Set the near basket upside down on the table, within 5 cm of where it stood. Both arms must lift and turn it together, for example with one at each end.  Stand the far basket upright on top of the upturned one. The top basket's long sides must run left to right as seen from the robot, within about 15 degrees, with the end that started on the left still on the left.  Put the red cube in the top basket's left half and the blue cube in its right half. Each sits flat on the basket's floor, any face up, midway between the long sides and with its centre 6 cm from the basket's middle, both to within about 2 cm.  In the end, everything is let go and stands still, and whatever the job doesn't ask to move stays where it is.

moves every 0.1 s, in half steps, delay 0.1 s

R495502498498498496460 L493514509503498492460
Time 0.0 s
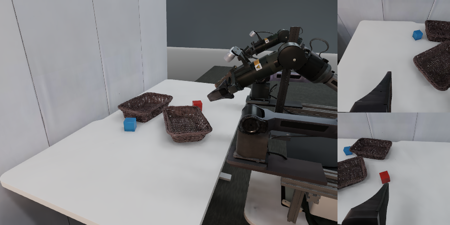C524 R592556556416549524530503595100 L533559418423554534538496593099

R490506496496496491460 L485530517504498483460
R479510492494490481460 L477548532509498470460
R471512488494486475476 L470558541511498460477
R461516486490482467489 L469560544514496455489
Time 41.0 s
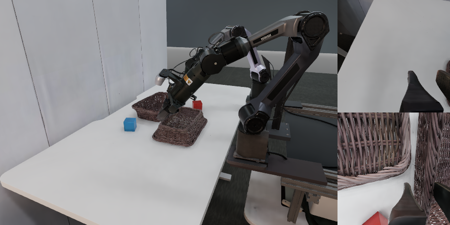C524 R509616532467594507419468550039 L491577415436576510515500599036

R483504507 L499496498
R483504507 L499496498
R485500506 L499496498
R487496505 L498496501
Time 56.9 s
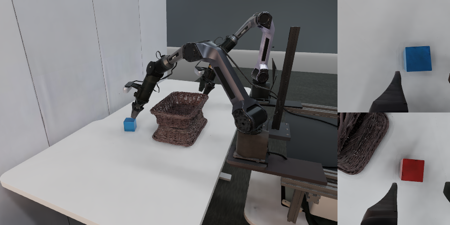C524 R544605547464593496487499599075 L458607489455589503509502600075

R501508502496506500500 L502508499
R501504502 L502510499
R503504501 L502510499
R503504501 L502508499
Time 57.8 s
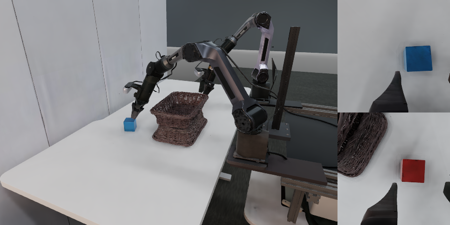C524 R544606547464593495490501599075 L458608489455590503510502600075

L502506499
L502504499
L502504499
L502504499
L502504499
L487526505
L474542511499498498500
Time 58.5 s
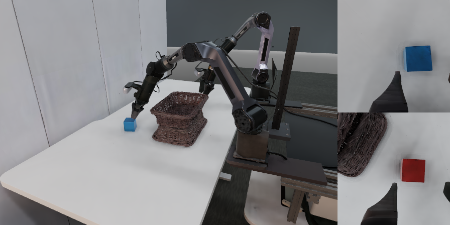C524 R544606547464593495490501600075 L458608489456590503510502600075

L472542512
L476540506
L482532503
L482528503
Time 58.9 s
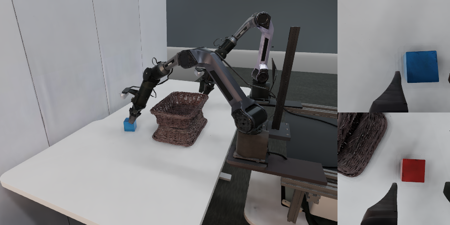C524 R544606547464593495490501600075 L454616490457590502509502600075

L484524504
L489516505
L491512504
L491512504
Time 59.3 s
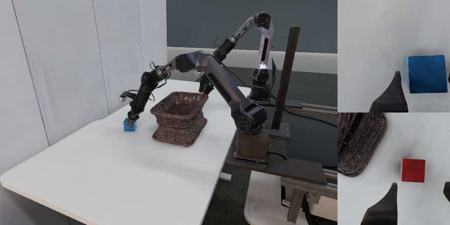C524 R544606547464593495490501600075 L452619490457590501509503600075

L491514504
L490516502
L490514502
L494508501
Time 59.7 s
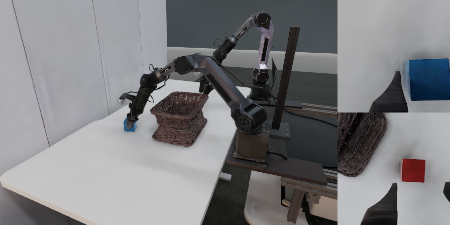C524 R544606547464593495490501600075 L451622490457590502509502600075

L496502502
hold
hold
hold
L499500503500500500460
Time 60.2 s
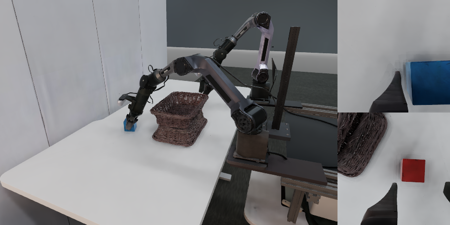C524 R544606547464593495490501600075 L450623490457590502509502600075

L499500503500500500460
L501500502500500500460
L502500499500500500460
L502500499500500500460
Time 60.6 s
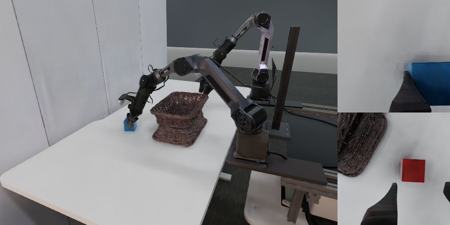C524 R544606547464593495490501600075 L450623490456590502509502600049

L502500499500500500460
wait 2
L502490499
L504478498
L508448499
L511416500
L515380500
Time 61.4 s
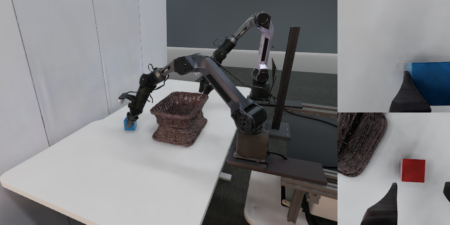C524 R544606547464593495490501600075 L451620490457590502509502600049

L517358504
L532350508500508500490
L545352514501516502490
L576374515500520500490
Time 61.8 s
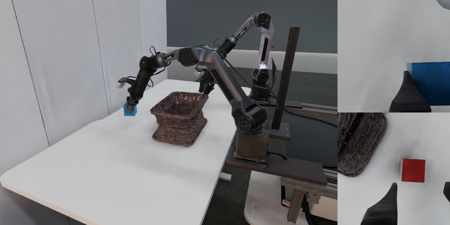C524 R544606547464593495490501600075 L453600490457590502510502600049

L599396519500520500490
L607436517497518499490
L607466516497516499490
L599484514497512499490
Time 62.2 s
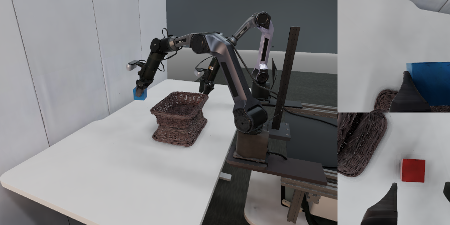C524 R544606547464593495490501600075 L467584493457590507521502598049

L565488509500508500490
L559486512502508504490
L566486511502508506490
L580488514502510506490
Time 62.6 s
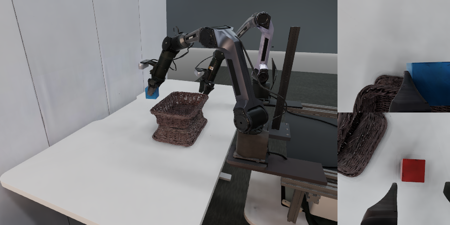C524 R544606547464593495490501600075 L479584495459591508526503597049

L560488514502508504490
L560488514503508503490
L566488511503510503490
L582488513502510504490
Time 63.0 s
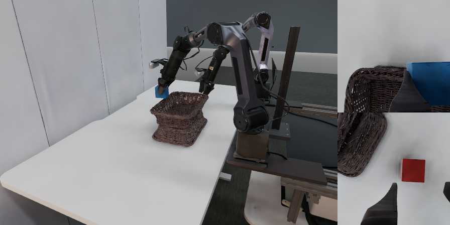C524 R544606547464593495490501600075 L491584496459591511531503595049

L559488512502508504490
L562490513502508504490
L566492511502510504490
L574494510502510504490
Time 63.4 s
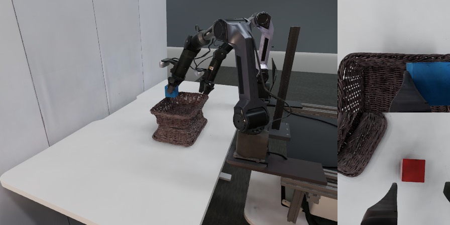C524 R544606547464593495490501600075 L502583498460591513536503593049

L561494511503508503490
L545504509503504503490
L531512506
L526516504
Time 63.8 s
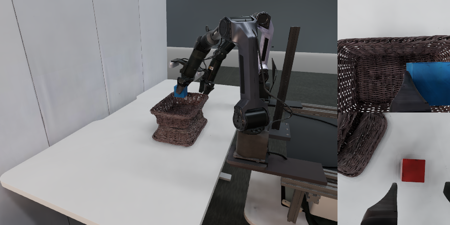C524 R544606547464593495490501600075 L512585499460591515539502592049

L521516504
L518512506
L515510505
L509512505
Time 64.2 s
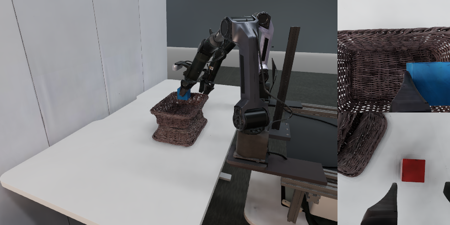C524 R544606547464593495490501600075 L516587500460590516539502592049

L505516502
L503518501
L503520501
L503514501
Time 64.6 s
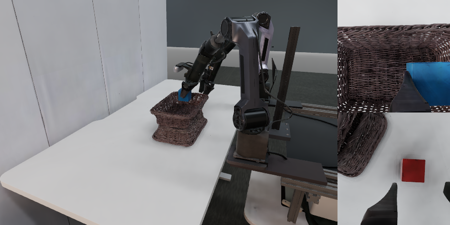C524 R544606547464593495490501600075 L516589500459590516539501592049

L501506502
hold
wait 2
R488518498 L504518509
R480538498 L507534517
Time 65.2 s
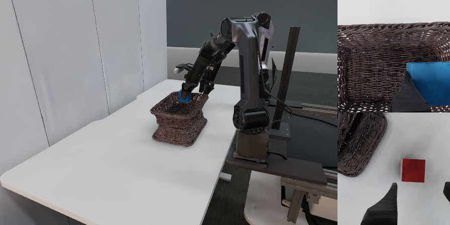C524 R544606547464593495490501600075 L516591500459590516539502592049

R471552497 L507540517
R468550496 L503536512
R468542496 L501528506
R472524496 L501518502
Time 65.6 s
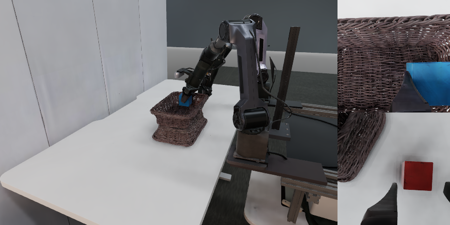C524 R542615546466594495490502600075 L517597502459590516539502592049

R475518498 L500514500
R478516499 L500514500
R480516498 L502514499
R481514497 L502512499
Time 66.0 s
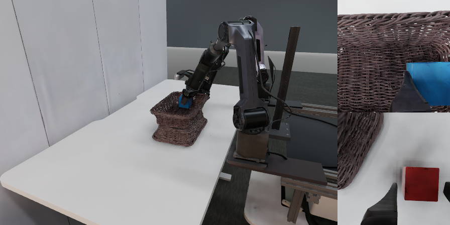C524 R539620546466594495491502600075 L517599502459590516539502592049

R483508496 L501508497
R483506496 L500506500
R483506496 L502504499
R483510496 L501504497
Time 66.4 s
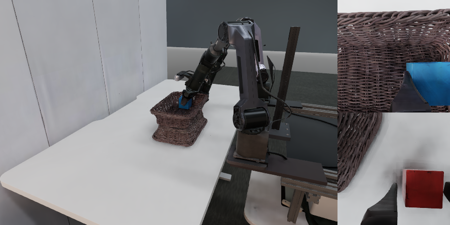C524 R538623546466594495491502600075 L517600502458590516539502592049

R485508495 L501504497
R486502497 L501504497
R488496497 L501504497
R488494497 L501504497
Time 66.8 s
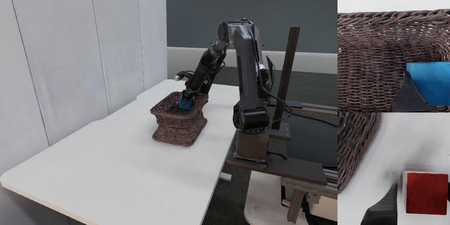C524 R538624546466594496492502600075 L517600502458590516539502592049

R490496496 L501504497
R490496496 L501504497
R490494496 L501504497
R490494498 L501504497
R490494498 L501504497
R490494496
R490494496 L501504497
R490494498
R492494497
R492496497
R492496497501500502460 L501502497498502501520
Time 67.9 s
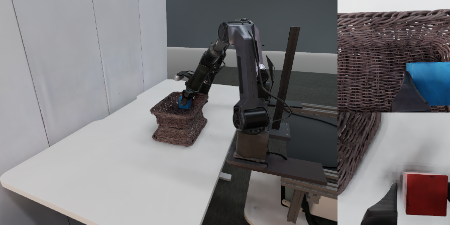C524 R537624546465594496492502600075 L517600502458589516540502592049

R492494497501500502460 L502502499498502501520
R492494497501500502460 L502502499498500501517
R492496497501498502460 L500494504
R491496495501498502460 L498490505
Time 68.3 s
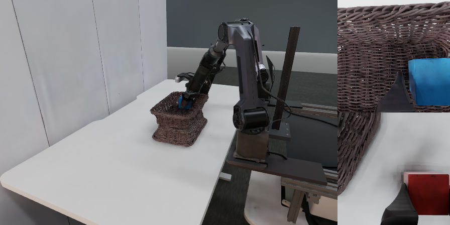C524 R537624547465594496492501600049 L518602501459590515540504592068

R491494495501498502460 L496488506
R491494495 L496488506
R492496497 L496488506
R492496497 L496488506
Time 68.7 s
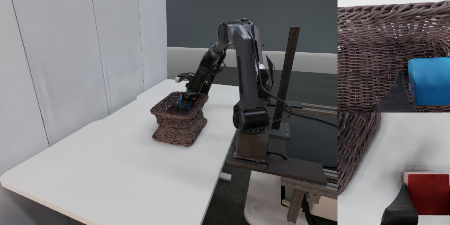C524 R537624546465594496492501600049 L518602501459590515540504592068

R492494497 L497468503
R492494497 L499448503
R491488495 L499422494
R491480495 L498400486
R491476493 L499402483506500499500
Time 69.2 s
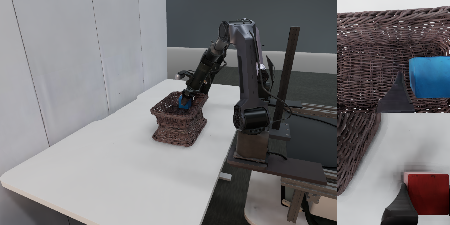C524 R537624546466594496492501600049 L518597500458590514540504592068

R490454491 L491416465
R487436490 L484428448
R489424489 L478436433
R490416487 L472452423
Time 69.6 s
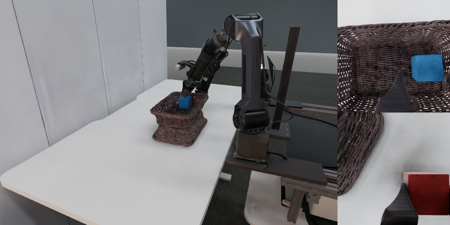C524 R537619546466594496492501600049 L517585495459590516541502591068

R491408484 L470466419
R491402484 L469474417
R493426488 L478478442
R493426483499496503490 L478478448505500502500
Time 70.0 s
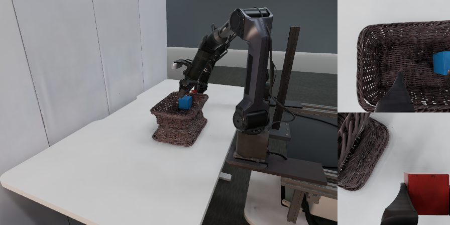C524 R535604544465594496490500600049 L512582479459590513539505592068

R491420478499492503490 L476478443507502501500
R488406472499490503490 L473480431507502501500
R491426478501492502490 L477480451507500501500
R487434464500490500490 L477480451507500501500
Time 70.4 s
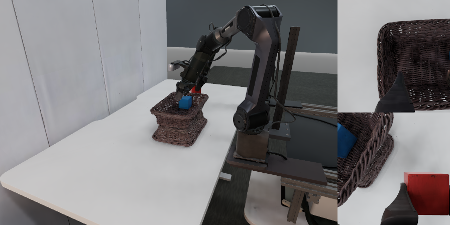C524 R534595541465593495488501599049 L510581469459590514540504592068

R482438451500488500490 L474478444507502501500
R474430439499488503490 L470480430507502501500
R480448454499492503490 L479480450505502502500
R480466448500492500490 L479480450506502504500
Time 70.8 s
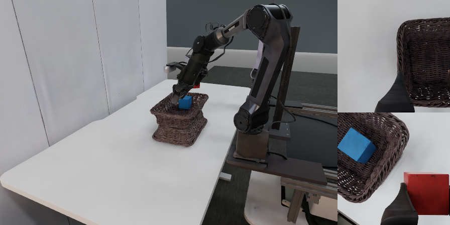C524 R530585534464593492481501598049 L506580459460591514540504592068

R475478437501492497490 L475480446506502504500
R469480422502490499490 L468480431506502504500
R477482445500492500490 L477480451506500504500
R477486445501492502490 L477480451508502503500
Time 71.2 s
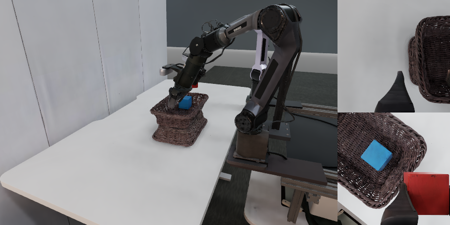C524 R526582522466593490475502597049 L502580447461591514540503592068

R473490436503492501490 L475478446508500503500
R466492421503490501490 L469478433506502504500
R475492441501492502490 L476480454506502504500
R475490441501492502490 L475480452505504507500
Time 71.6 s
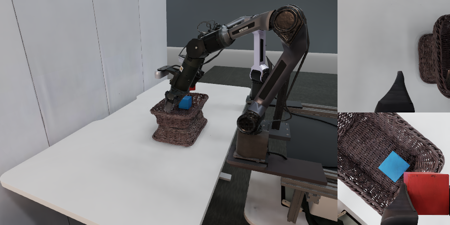C524 R522583513467594489471501596049 L499580438462591515540502592068

R471490436501492502490 L473480442505502507500
R466490421501490502490 L468478429505502507500
R475490441501492502490 L474478450505502507500
R475490441503492501490 L479480455504502505500
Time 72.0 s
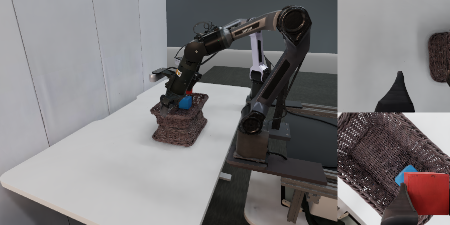C524 R517583502467593487466502594049 L496579427462591516540501592068

R473490436503492501490 L479480455504502505500
R467490423501490502490 L475478446502502506500
R478490442501492502490 L477478462502502506500
R478490442501492502490 L480480474502502506500
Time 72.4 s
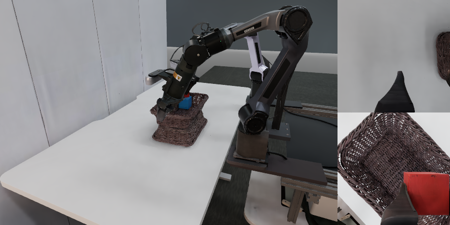C524 R512584491468594485461501592049 L494579419462591517540500592068

R475490437500492500490 L483482481
R472492429500490500490 L483482485
R481492439500492500490 L484482487
R489502453 L486482493
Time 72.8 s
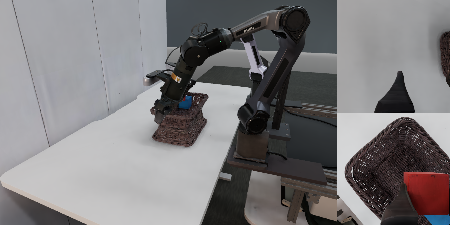C524 R507585481469594484457501590049 L492578416461591517541500591068

R491510465 L488482498
R494512470 L490482502
R496510476 L490484502
R495504478 L490482502
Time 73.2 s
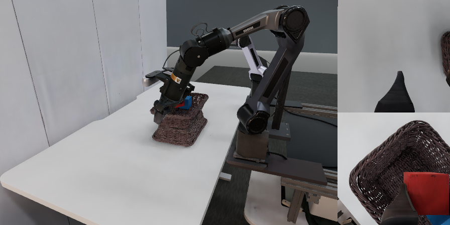C524 R506590476470594484455501589049 L492578415462591518541500591068

R493498479 L490482502
R493492483 L488482503
R496492486 L488482503
R496494491 L490482502
